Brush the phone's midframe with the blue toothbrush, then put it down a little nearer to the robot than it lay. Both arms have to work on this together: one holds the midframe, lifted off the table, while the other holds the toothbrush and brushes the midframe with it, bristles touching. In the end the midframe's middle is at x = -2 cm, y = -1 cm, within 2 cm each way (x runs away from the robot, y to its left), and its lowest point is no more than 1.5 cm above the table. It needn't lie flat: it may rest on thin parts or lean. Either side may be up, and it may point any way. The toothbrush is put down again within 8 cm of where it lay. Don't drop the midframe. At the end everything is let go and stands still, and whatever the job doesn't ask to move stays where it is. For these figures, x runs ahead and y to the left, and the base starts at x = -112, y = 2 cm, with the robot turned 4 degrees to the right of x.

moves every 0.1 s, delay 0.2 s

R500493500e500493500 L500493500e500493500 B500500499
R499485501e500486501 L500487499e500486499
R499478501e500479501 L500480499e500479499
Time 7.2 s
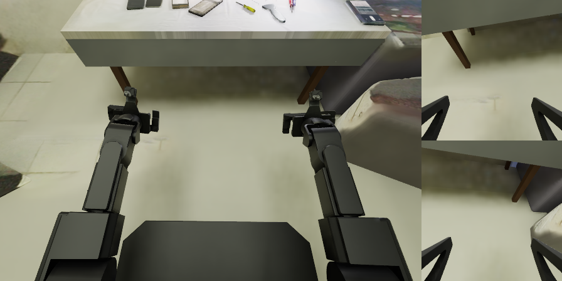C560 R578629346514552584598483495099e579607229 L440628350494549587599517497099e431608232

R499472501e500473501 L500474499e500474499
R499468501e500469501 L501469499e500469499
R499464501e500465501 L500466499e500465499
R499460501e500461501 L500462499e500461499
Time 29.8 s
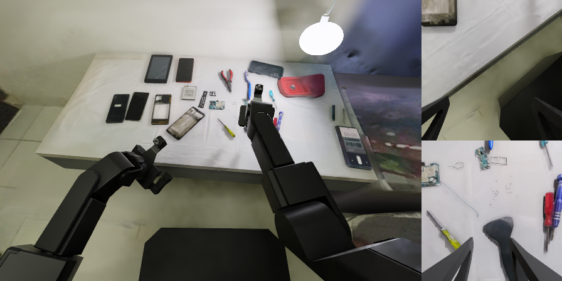C560 R538647353508588546599500484045e557604257 L460646304532588535573501432099e411601217

B518492502
B518492502
B519492502
B519492503
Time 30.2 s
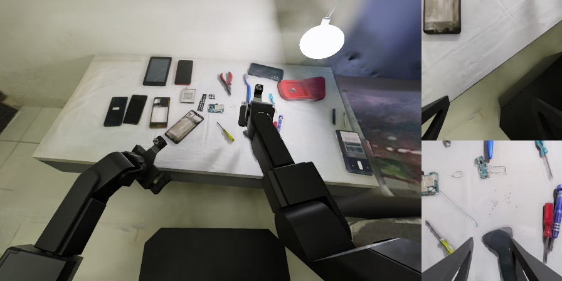C560 R538647353508588546599500484045e557604257 L460646304532588535573501432099e411601217

B519492503
B519492502
B519492502
B519492502
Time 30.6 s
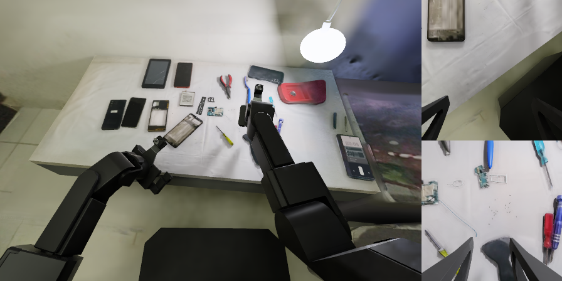C560 R538647353508588546599500484045e557604257 L460646304532588535573501432099e411601217

B519493502
B519493502
B519492502
B518492502
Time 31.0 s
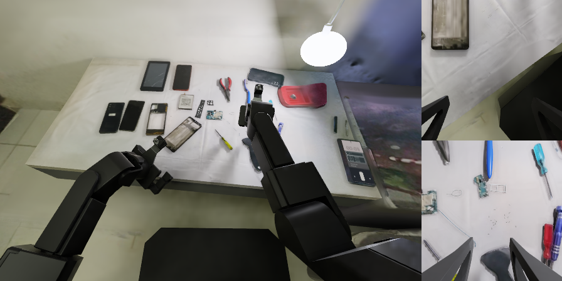C560 R538647353508588546599500484045e558604257 L460646304532588535573501432099e411601217

B518492502
B518492502
B519492503
B519492503
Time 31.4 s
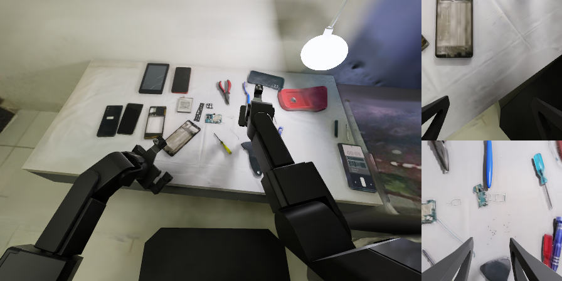C560 R538647353508588546599500484045e557604257 L460646304532588535573501432099e411601217

B519492503
B519492502
B519492502
B519492502
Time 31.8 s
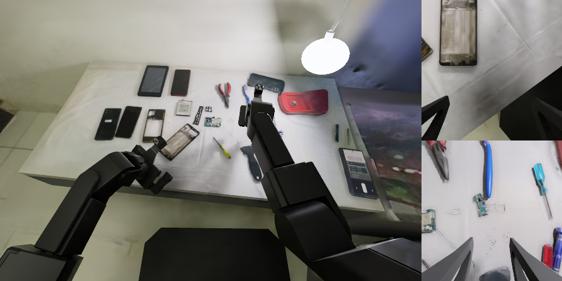C560 R538647353508588546599500484045e557604257 L460646304532588535573501432099e411601217

B519492502
B519492502
B519492502
B519492502
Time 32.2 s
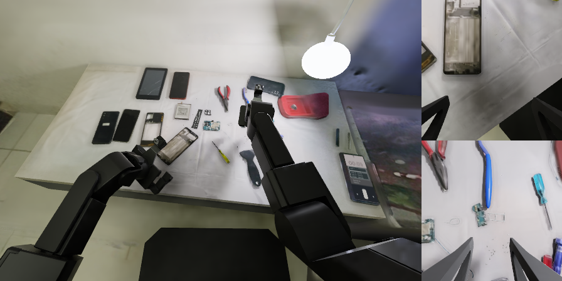C560 R538647353508588546599500484045e557604257 L460646304532588535573501432099e411601217

B519492502
B518492502
B518492503
B518493503
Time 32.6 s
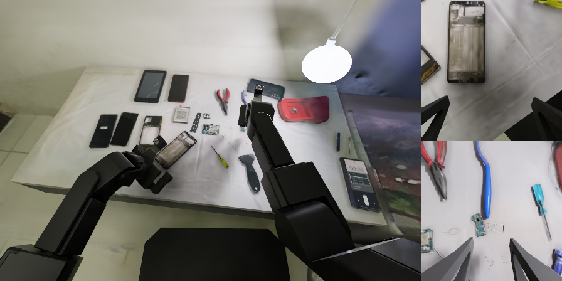C560 R538647353508588546599500484045e557604257 L460646304532588535573501432099e411601217

B519493502
B519493502
B519492502
B519492502
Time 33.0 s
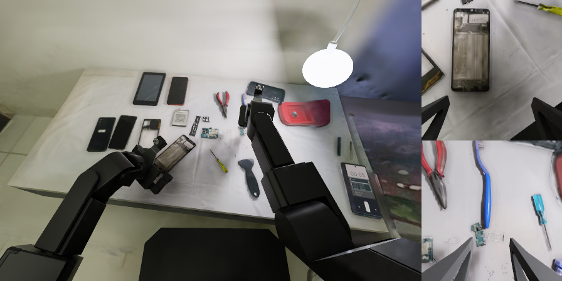C560 R538647353508588546599500484045e558604257 L460646304532588535573501432099e411601217

B519492502
B519492502
B519492503
B519492503
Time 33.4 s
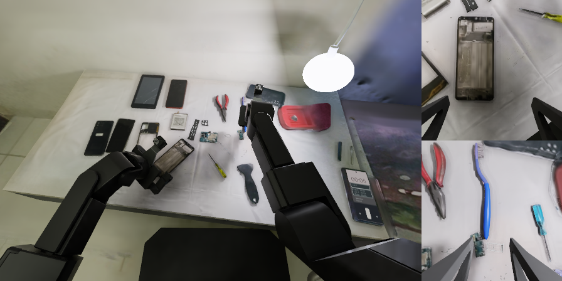C560 R538647353508588546599500484045e557604257 L460646304532588535573501432099e411601217

B518492502
B518492502
B518492502
B519492502
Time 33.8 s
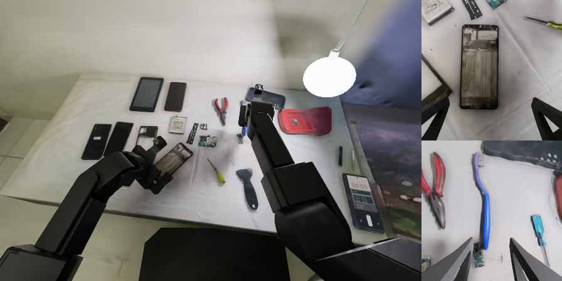C560 R538647353508588546599500484045e557604257 L460646304532588535573501432099e411601217

B519492502
B519492502
B514494502
B509496501
